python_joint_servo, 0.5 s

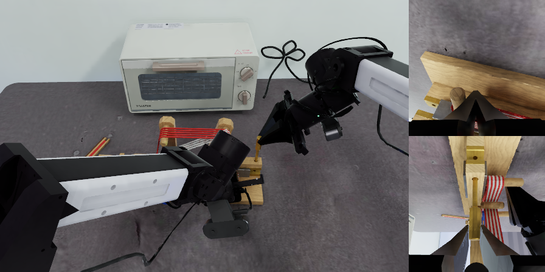R joints 11 122 110 -63 -43 110, 435 -105 149, 6 71 -70, -100 9 1, 11. L joints -45 115 79 -20 -10 138, 378 -31 52, 51 -28 -81, 6 95 -29, 0. Camera -38 32 606, 73 -3 -69, -3 -100 0
right.servo_j([0.187, 2.127, 1.917, -1.105, -0.749, 1.928])
right.gripper.move(0.011)
left.servo_j([-0.777, 2.005, 1.382, -0.341, -0.167, 2.403])
left.gripper.move(0.000)

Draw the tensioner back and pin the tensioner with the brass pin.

right.servo_j([0.189, 2.143, 1.938, -1.129, -0.734, 1.926])
right.gripper.move(0.005)
left.servo_j([-0.785, 2.016, 1.398, -0.343, -0.171, 2.402])
